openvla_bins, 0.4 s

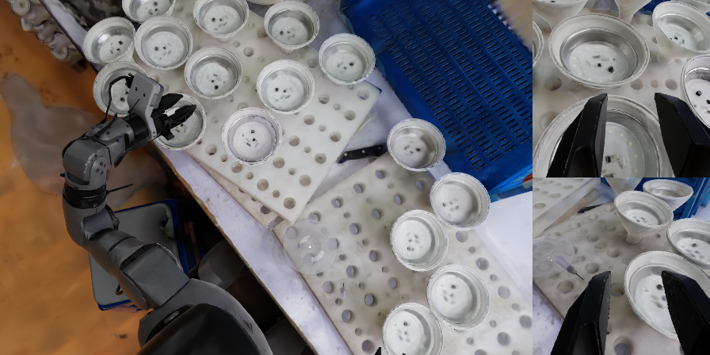R 211 304 649, 25 -81 53, 97 22 -12, 37. L -155 -142 733, 63 -50 60, 75 57 -32, 34. Camera 849, 0 -23 -97

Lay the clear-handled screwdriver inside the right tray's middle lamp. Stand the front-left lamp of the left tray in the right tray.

105 120 158 136 135 118 113 90 122 135 126 129 81 101
